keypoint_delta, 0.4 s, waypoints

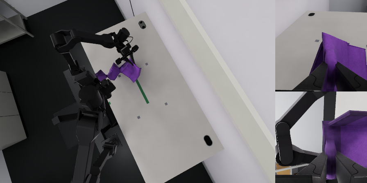R -212 458 127, -30 46 83, 25 88 -40, 12. L -31 653 280, 61 28 -74, -78 4 -62, 12. Camera 879, 0 99 12, 100 0 0

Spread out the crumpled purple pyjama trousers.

R525540464505520491501499499 L523531467505514510487515495
